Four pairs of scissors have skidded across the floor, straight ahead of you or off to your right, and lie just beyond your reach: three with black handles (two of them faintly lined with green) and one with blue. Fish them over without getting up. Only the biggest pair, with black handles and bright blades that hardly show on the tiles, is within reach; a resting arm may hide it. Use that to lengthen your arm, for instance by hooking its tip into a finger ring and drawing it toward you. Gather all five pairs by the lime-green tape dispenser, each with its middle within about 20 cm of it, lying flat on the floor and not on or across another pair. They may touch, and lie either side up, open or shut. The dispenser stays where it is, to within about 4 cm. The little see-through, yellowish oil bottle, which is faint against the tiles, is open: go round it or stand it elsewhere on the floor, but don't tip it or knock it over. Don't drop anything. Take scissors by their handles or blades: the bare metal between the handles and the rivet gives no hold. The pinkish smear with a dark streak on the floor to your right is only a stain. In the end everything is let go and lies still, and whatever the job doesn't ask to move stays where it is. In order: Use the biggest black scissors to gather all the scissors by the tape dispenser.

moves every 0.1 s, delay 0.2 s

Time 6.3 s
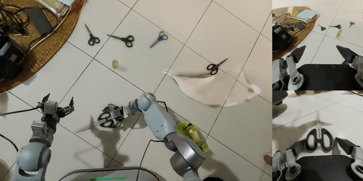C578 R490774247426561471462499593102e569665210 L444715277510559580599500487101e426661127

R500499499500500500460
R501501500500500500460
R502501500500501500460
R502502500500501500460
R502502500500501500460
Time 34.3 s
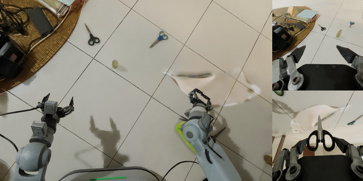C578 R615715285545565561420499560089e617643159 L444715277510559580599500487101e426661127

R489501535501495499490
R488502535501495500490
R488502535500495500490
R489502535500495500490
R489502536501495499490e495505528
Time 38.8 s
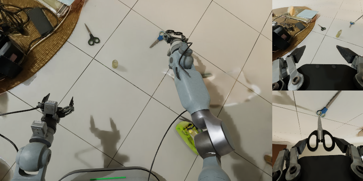C578 R584725370514561578401500517089e585647227 L444715277510559580599500487101e426661127

R504512498
R502512499
R502507496
R503502493
R506501484
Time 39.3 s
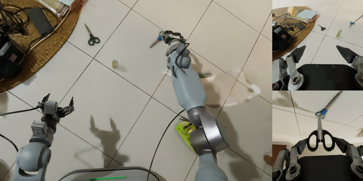C578 R584730371513561578401500517089e583648228 L444715277510559580599500487101e426661127

R507502477499503501490
R508501470499504501490
R507500467498504501490
R509500464498505501490
R509499465498505501490
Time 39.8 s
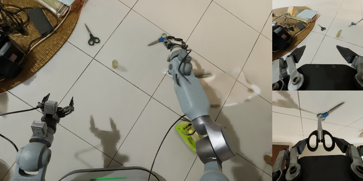C578 R589730359517563576402501522089e590651219 L444715277510559580599500487101e426661127

R508499465498505501490
R510499465499505501490
R511499466499505501490
R512498466498505501490
R513498466498505501490
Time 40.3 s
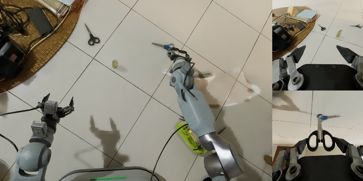C578 R594730342524565572405500531089e598654204 L444715277510559580599500487101e426661127

R514498466499506500490
R515499466499506500490
R514499467498505501490e516494477
R516498467498505501490e517492477
R517498467499505500490
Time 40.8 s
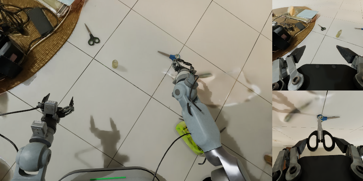C578 R601730325530568567409500540089e605654192 L444715277510559580599500487101e426661127

R515499466499506501490
R517499466499506501490
R518498468499505501490
R519499467498505500490
R519498468499506500490
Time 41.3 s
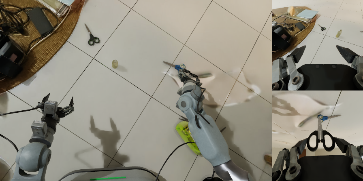C578 R610729309535570563413500549089e611650180 L444715277510559580599500487101e426661127

R518498468499506501490
R519499467499505501490
R520498468499505500490
R520499468499505500490
R519499468499505500490
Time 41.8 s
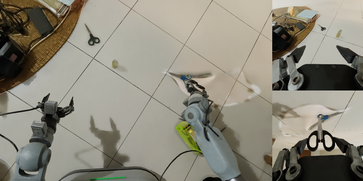C578 R619729293540571558418500557089e617645169 L444715277510559580599500487101e426661127

R520499467499506500490
R520499468499506500490
R520498469499505500490e512480484
R521498468499505500490e512479485
R521498468499505500490
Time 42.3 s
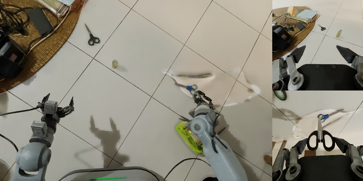C578 R630729276545572553424500566089e622637159 L444715277510559580599500487101e426661127

R520499468499505500490
R520499469499505500490
R520499469499505500490
R521499469499505500490
R521498469499505500490
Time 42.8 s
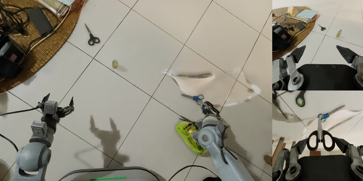C578 R639728262549573548430500572089e626628152 L444715277510559580599500487101e426661127

R521498469500505500490
R520498469500505500490
R519499470499505500490
R517498473499505500490
R510498484
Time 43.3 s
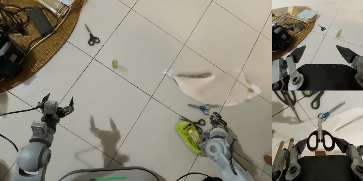C578 R649728247553573543437500578089e628620145 L444715277510559580599500487101e426661127

R506499488
R505498487500502500490
R503497491
R500494499
R499483503
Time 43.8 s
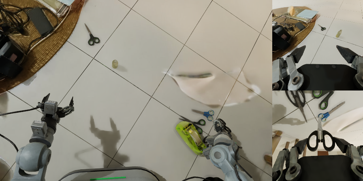C578 R652727240555574540441500581089e628615141 L444715277510559580599500487101e426661127

R500473503
R499480503
R499492501e503492502
R500500498e503495502
hold
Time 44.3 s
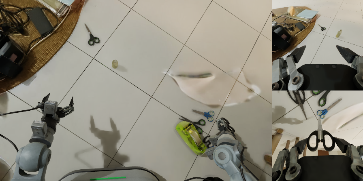C578 R652720241555573540441500581089e629612141 L444715277510559580599500487101e426661127

hold
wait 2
R489498509500497500490
R478495519501494499490
R472493526502492500490
R471495525501493500490
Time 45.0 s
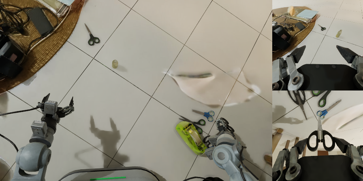C578 R648720244554573542438501578089e630611143 L444715277510559580599500487101e426661127

R471495525501493500490
R471495525501493500490
R472496524501493500490
R470496525501493500490
R471496524501493500490
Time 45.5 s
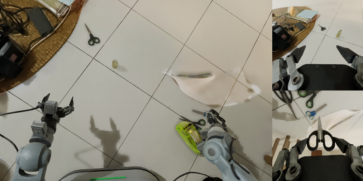C578 R633717257548572550428500569089e630616150 L444715277510559580599500487101e426661127

R470497524501493501490
R470497523501493501490
R471497523502493500490
R471497523502493500490
R469498523501493500490
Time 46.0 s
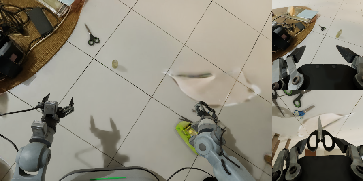C578 R619716268541571557420499560089e628624155 L444715277510559580599500487101e426661127

R470497523501493500490
R470498523501493501490
R471498523501493500490
R472498523501494500490
R471499522501494500490
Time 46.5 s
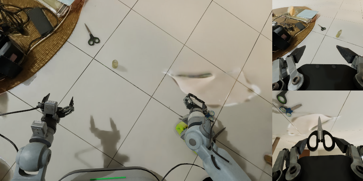C578 R605715278534570562413498550089e625632160 L444715277510559580599500487101e426661127

R471498523501493500490
R471499522501493500490
R471499523502493500490
R469500523501493500490
R471499522501493500490
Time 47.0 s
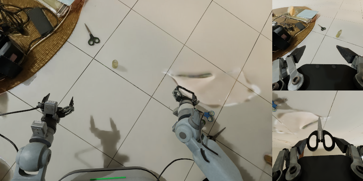C578 R591715289527569567408498539089e620641167 L444715277510559580599500487101e426661127

R471498522501493500490
R471500522501493500490
R470500522501493501490
R471500522501494500490
R470500523501493500490
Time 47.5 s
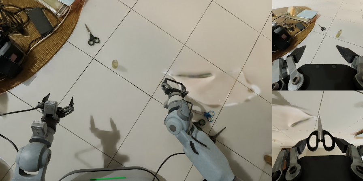C578 R576715299518569570404497527089e614648175 L444715277510559580599500487101e426661127

R470501522501493500490
R472500522501493500490
R469501522501493500490
R471500522501494500490
R470501521501493500490
